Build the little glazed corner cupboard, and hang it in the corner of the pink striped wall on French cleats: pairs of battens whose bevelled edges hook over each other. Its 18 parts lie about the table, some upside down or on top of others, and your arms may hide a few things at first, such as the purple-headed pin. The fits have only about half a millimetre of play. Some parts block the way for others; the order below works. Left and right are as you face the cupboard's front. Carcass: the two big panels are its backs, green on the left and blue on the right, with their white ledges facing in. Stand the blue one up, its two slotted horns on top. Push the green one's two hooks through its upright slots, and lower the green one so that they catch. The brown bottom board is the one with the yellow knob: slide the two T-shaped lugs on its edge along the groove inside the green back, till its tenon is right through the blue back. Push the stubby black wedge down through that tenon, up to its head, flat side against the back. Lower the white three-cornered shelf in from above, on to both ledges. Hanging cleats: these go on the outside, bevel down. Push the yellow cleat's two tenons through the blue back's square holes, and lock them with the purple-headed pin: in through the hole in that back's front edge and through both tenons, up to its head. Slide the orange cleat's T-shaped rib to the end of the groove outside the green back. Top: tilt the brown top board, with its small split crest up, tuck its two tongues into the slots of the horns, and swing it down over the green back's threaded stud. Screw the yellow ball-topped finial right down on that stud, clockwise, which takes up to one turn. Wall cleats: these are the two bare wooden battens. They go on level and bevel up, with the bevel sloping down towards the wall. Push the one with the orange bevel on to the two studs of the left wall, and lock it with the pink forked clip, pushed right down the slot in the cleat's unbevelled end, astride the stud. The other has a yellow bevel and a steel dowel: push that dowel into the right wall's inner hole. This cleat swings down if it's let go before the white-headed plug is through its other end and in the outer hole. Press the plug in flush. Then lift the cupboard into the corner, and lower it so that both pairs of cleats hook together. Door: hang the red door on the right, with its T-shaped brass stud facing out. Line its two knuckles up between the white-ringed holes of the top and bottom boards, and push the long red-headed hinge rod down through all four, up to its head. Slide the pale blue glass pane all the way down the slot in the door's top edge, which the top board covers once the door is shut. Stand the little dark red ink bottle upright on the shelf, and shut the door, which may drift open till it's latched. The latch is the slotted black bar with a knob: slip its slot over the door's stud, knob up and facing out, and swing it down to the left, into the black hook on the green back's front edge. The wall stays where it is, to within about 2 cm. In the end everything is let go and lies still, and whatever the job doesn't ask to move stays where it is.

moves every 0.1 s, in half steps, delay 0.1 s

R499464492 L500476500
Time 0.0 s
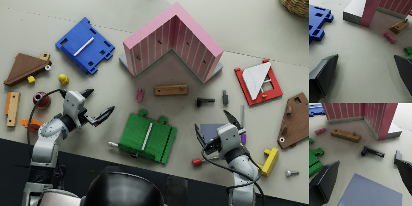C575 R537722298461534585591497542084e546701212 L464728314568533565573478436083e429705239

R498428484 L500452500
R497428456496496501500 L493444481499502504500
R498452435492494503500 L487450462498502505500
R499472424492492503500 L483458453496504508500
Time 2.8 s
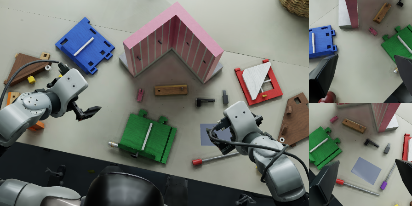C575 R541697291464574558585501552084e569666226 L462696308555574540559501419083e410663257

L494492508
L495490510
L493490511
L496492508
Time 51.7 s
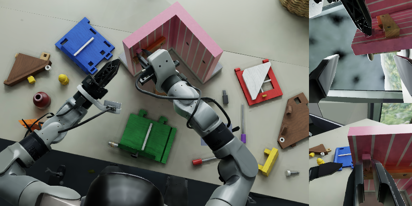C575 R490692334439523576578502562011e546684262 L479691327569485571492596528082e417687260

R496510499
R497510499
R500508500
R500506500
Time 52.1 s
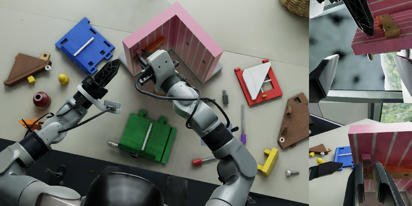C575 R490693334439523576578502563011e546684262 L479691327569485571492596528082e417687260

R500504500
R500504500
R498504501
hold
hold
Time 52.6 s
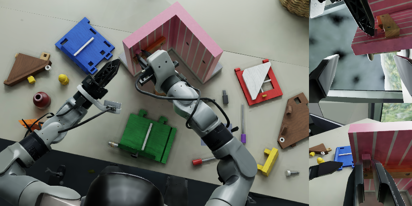C575 R490694334438523575578502563011e546684262 L479691327569485571492596528082e417687260

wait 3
R499504498
R500508500503500501490
R500512500
R501512502
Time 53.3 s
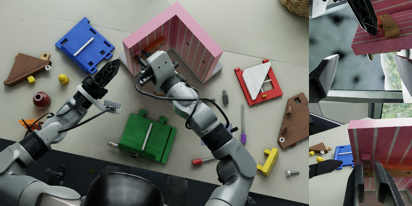C575 R490695334438522576578502563011e545685261 L479691327569485571492596528082e417687260

R500514500
R500516500
R500514500
R500508500
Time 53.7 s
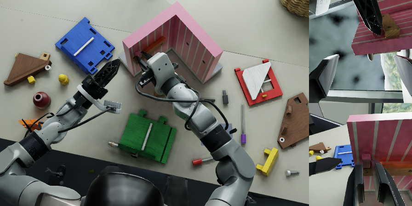C575 R489696334438521576578502563011e545686261 L479691327569485571492596528082e417687260

R500508500
R500508500
R500508500
R500508500
R500508500
R500508500
R500508500
R500508500
R500508500
R502508499
R502508499
R500508500
R499508503500504500490
R501508502
R503508501
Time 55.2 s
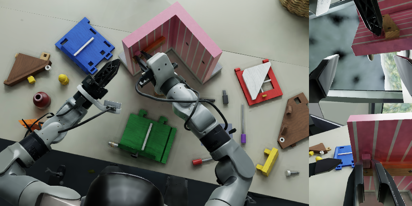C575 R489696335439520576578502562011e545686261 L479691327569485571492596528082e417687260

R502508499
R502508499
R502508499
R502508499
R502508499
R502508499
R502508499
R502508499
R502508499
R502508499
R502508499
R502508499497500499514
R502508499497500499509
R502506499497500499507
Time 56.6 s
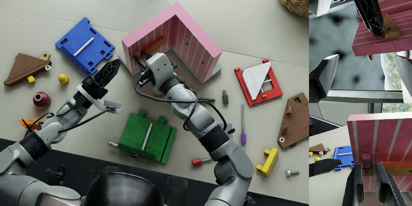C575 R489697335439521576578502562020e545686261 L479691327569485571492596528082e417687260

hold
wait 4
R511492488
R517488477503500501500
R518484472
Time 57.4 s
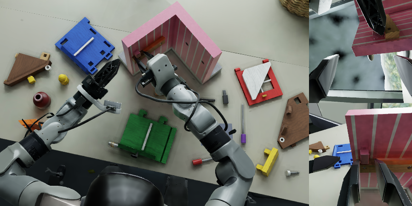C575 R491698334440522577579501562020e545686260 L479691327569485571492596528082e417687260

R504482482504498505500
R504482486
R506486487
R511488488
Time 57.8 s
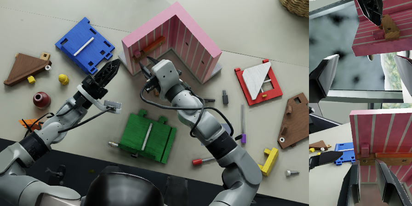C575 R493696330439522576578501562020e549687257 L479691327569485571492596528082e417687260

R509488488
R509488488
R508488487
R505488490
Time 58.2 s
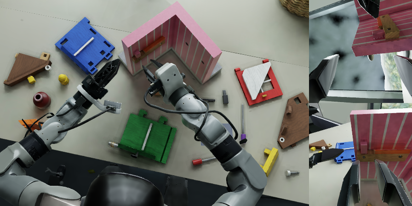C575 R495696328439522576578501562020e551686255 L479691327569485571492596528082e417687260

R501490496
R500492500
R501494502
R501494502
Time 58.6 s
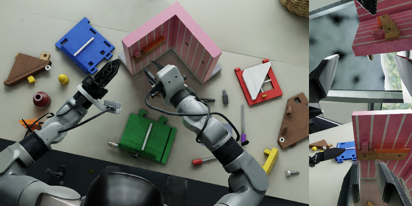C575 R495695327439521576578501562020e552686254 L479691327569485571492596528082e417687260

R501492502
R501494502
hold
hold
hold
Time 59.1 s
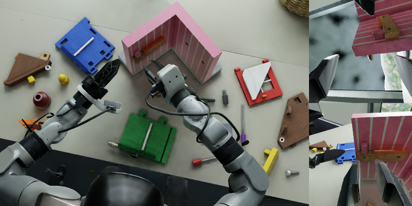C575 R495695327439520577578501562020e552686254 L479691327569485571492596528082e417687260

hold
hold
R520522491492502494520 L499502492492504494500
R541544483485504488520 L500506483483508489500
R550554478480504486511 L500506477478512485500
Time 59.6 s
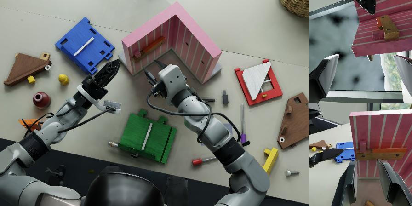C575 R498696326440523577579501561033e553686253 L479691326569486571493596527082e417686259

R547556477480504486500 L498504477476512481500
R548558474478502485500 L500504475474512481500
R546554475480502486500 L500504477477512483500
R548558474478502485500 L500502477477512483500
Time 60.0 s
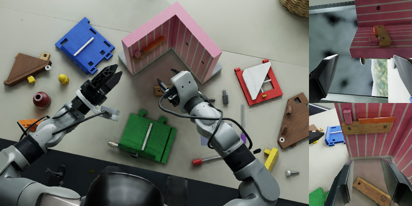C575 R508707323446538575582501558039e558684249 L479693322573489567504599511082e415684257

R550562474478504485500 L500504475474512481500
R551560476478504485500 L498504477475512483500
R553560475478506485500 L500504475476512481500
R556562474478506485500 L500504477474512481500
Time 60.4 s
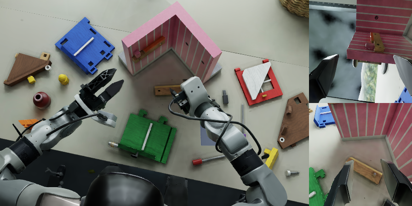C575 R516715319451550572583501556039e560683246 L480693318577491564513599499082e413683256

R555562474478504485500 L496506478475510483500
R534540484486502490500 L496506476472512480500
R518522490492502494500 L496510472467514478500
R509510495 L497510467464516477500
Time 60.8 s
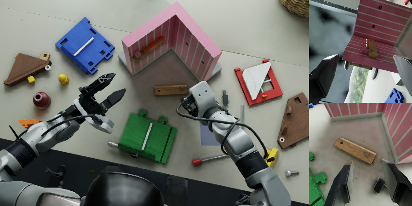C575 R522722316455559567584502554039e561682244 L480694313580492559522596483082e412682255

R507508495 L496512465463518475500
R505506496 L496514465462518475500
R505506496 L496514465462518475500
R503504497 L496512463462516475500
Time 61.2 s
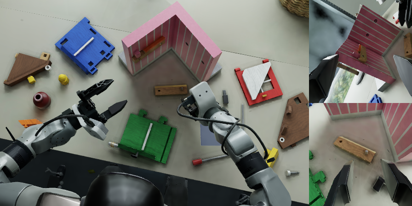C575 R523723315456560567584502554039e561682244 L480696308585492552532587462082e412681254

L496512463462516475500
L496514463460516476500
L496514465460516476500
L496514465459516474500
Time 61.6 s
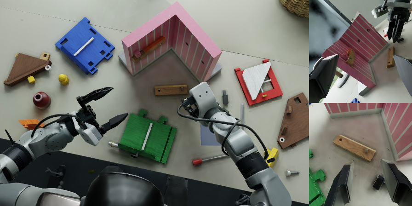C575 R523723315456561566584502554039e561682244 L480697302589490545537572442082e412682253

L496512465461516474500
L494512464461516474500
L494514464462516475500
L494514464460516476500
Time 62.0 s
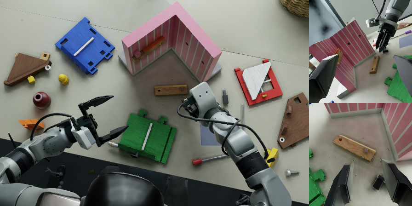C575 R523723315456561566584502554039e561682244 L480699296592486538539552424082e412683252

L494514466460516476500
L494512466460516476500
L494512466462516475500
L493514468464514477500
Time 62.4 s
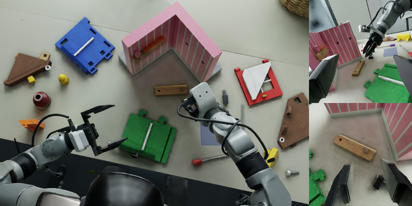C575 R523723315456561566584502554039e561682244 L480700289593480530535526410082e413686252

L494514472467512480500
L494512477471510485500
L495510479476508487500
L495510480479508488500
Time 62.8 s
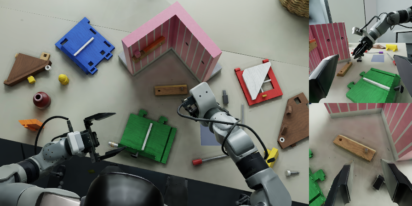C575 R523723315456561566584502554039e561682244 L479701285593476528531510405082e414687251

L497508480479508488500
L497510480479508488500
L498510484482506491500
L499508490490502495500
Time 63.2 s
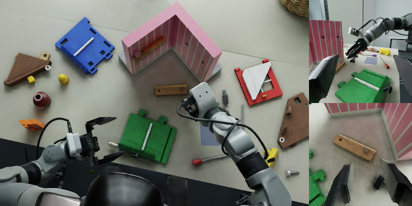C575 R523723315456561566584502554039e561682244 L479702282592472526526499404082e414688251

L498506494493500498500
L498506494
L498506494
L498506494
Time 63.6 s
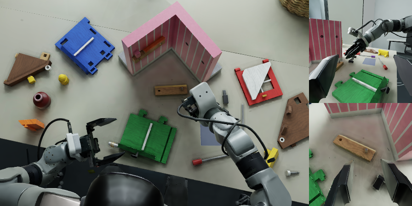C575 R523723315456561566584502554039e561682244 L479702282592471526526496403082e415689251

L499506496
L499504498
hold
hold
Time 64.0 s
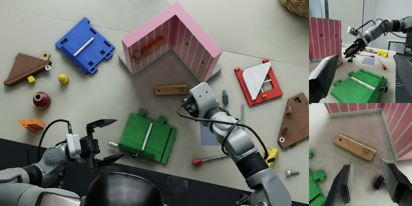C575 R523723315456561566584502554039e561682245 L479703281592471526526495404082e415689251

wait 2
R493510511
R488518519
R491518522
R493512522
R492510520504500499500
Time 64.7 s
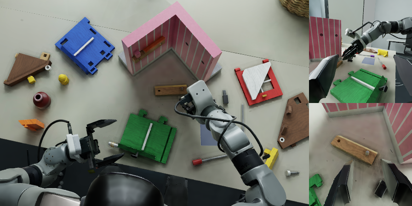C575 R522726318457561566585502553039e559684247 L479703281592471526526495404082e415689251

R491508516
R493506515
R493506515
R492502513
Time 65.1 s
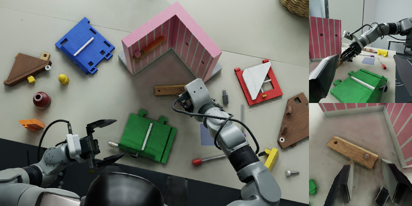C575 R520728319457561566585502553039e557685248 L479703281592471526526495404082e415689251

R494504513
R492504513
R491502512
R496498508
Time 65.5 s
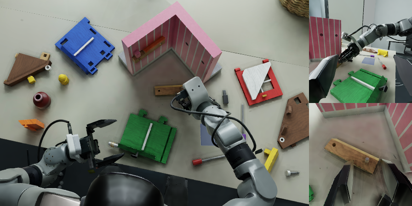C575 R519729321457560567585502553039e556686250 L479703281592471526526495404082e415689251

hold
hold
hold
hold
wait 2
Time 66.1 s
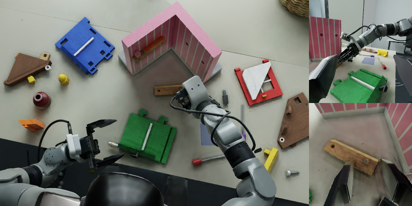C575 R519729322457561567585501553039e556686250 L479703282592471526526495404082e415689251

R498500501500500500461
R498500501500500500461
R497500499500500500475
R500500500500500500494
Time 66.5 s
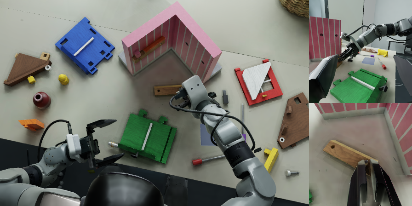C575 R519729322457560567585501553005e556686250 L479703282592471526526495404082e415689251

R500500500500500500495
R500500500500500500495
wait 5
R500482500 L513496502504506492484
R499464498 L527494505507510485484
R490448489498498511495 L532494508502498495490
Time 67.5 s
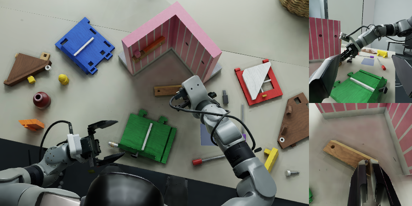C575 R519728321457561566584500554005e556685250 L481702282591466523523495403067e415690251

R483442481496496525495 L526498508495482510500
R475452471494494536495 L518496498496486514500
R470462464492494543495 L513492495502496506500
R467468461491494546495 L506494498
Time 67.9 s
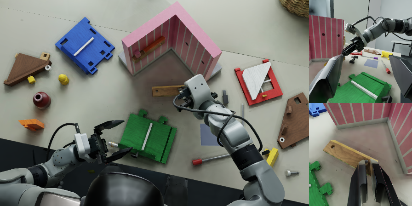C575 R517721318448557564582513555005e559683248 L484702283590471532531493405067e416691251

R468464465493494545495
R470464464493494545495 L502496499
R472466463493494547495 L502496499
R472464463493494547495
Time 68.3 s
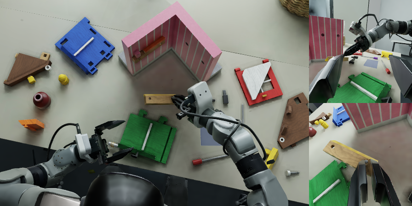C575 R511717310431544557573539556005e561684242 L484702283590471532531493405067e416691251

R472464463493494547495
R472464463493494545495
R474466463493494545495
R474464463493494545495
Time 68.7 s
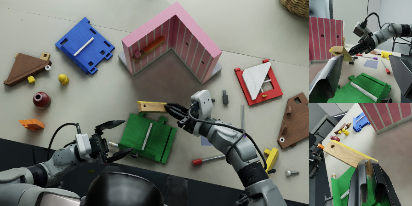C575 R506712303420528553557560556005e561687238 L484702283590471531531494405067e416691251

R474466463493494545495
R472466463493494547495
R473466461491494548495
R483476476494498532495
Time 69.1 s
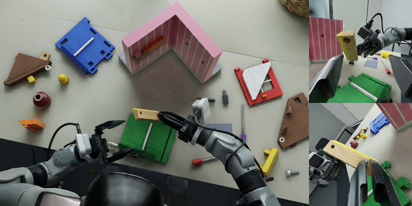C575 R502708297414511549541573555005e560689234 L484702283591471531531494405067e416691251

R486476477495498529495e489520481
R486478477495496527495e486522479
R484480474494496530495
R491486482496496518496
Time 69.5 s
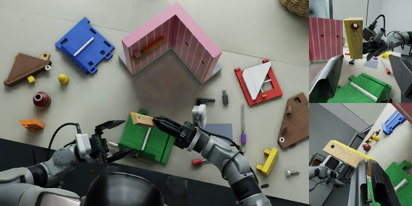C575 R498704293412497547525581552005e558692231 L484702283591471531531494405067e416691251

R492488484497498516495
R492490484497498516495
R490488482496498518496
R490488484496498518495
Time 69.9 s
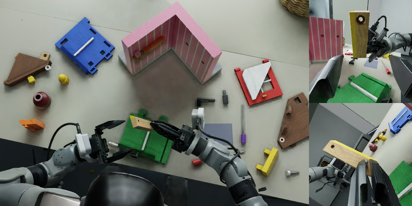C575 R497703291412491546519583552005e557694229 L484702283591471531531494405067e416691251

R490488482494498519495
R491490482493498517495
R493494486496498512495
R497496491496498508495e493508492
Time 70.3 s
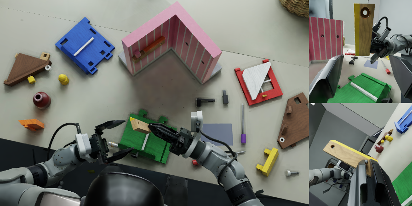C575 R496701289412485546511586550005e556695228 L484702283591471531531494405067e416691251

R498498494498498505495
R499500496
R501502496
R499500496
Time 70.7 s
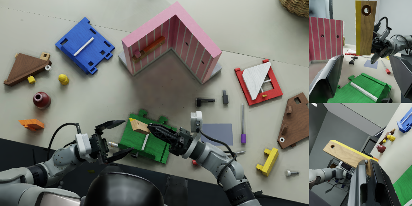C575 R496701288412484545510586550005e556696228 L484702283591471531531494405067e416691251

hold
hold
hold
hold
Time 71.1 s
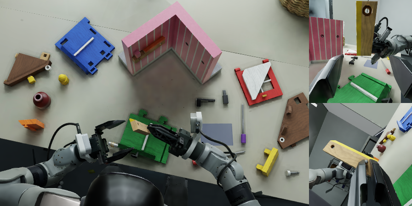C575 R495701288412483545509586550005e556696227 L484702283591471531531494405067e416691251

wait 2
L513496506
L525492510
L527492510
L525494506
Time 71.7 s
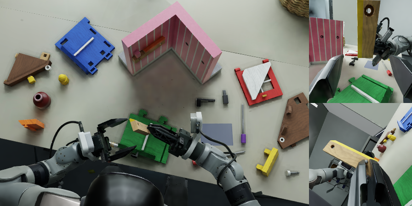C575 R495701288412483545509586550005e556696227 L487701284591471531531494405067e416691252

L522494507
L519494506
L517494505
L517494505
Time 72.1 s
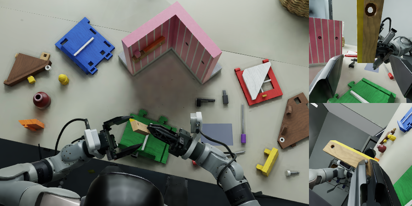C575 R495701288412483545509586550005e556696227 L490700285591472531531494405067e417692253

L511494502
L512494504
L514494504
L512494504
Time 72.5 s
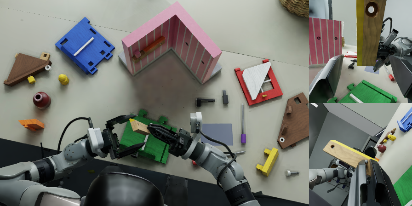C575 R495701288412483545509586550005e556696227 L492700286591472531531494405067e418692254

L507496502
hold
hold
hold
